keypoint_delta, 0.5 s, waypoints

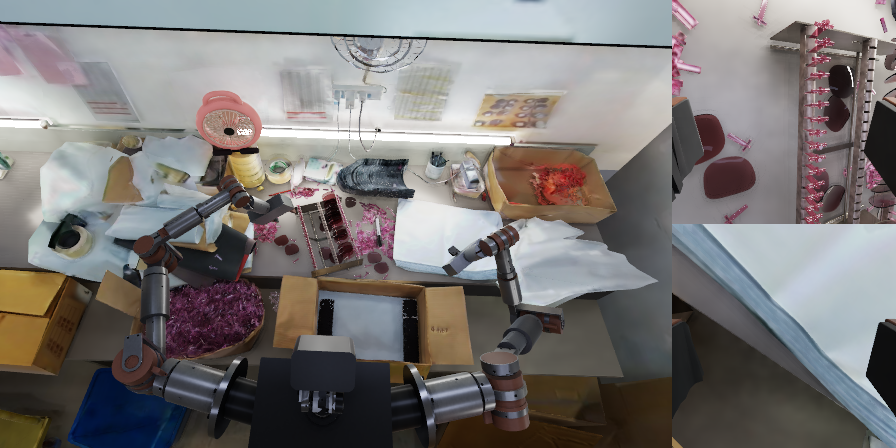R 463 1162 538, 1 96 27, 79 -17 58, 72. L -177 1146 729, 36 86 36, 85 -46 25, 72. Camera 1430, 2 86 51, 100 -2 0

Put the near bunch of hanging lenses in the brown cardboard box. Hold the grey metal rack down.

R502500500501500501501500500 L502496509500500503500500501
